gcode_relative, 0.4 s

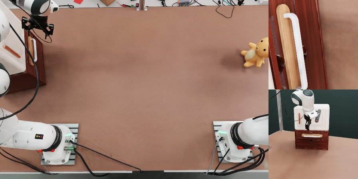R 533 79 284, -19 51 -84, 9 -84 -54, 76. Camera -33 -472 1029, 31 2 -95, 0 -100 -2

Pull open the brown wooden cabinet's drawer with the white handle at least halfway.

G91 G1 X3.9 Y6.6 Z-46.9 A12.4 B0.5 C0.0 S64.3
